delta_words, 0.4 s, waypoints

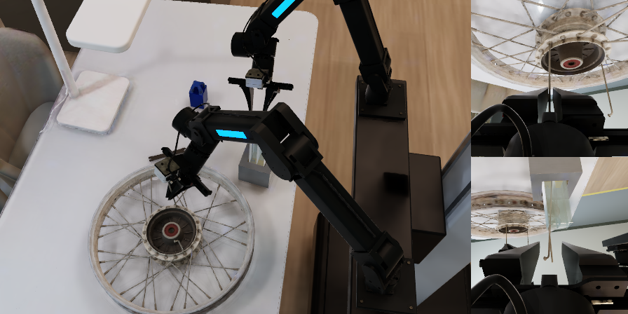R 55 1015 769, -13 57 -81, 97 -11 -24, 26. L -161 1059 550, -54 68 -50, 66 -2 -75, 2. Camera 1218, 0 85 53, 100 0 0

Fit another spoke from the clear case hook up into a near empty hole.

R right 0 open 1 L right 2 down 13 away 1 tipright 1 close 2
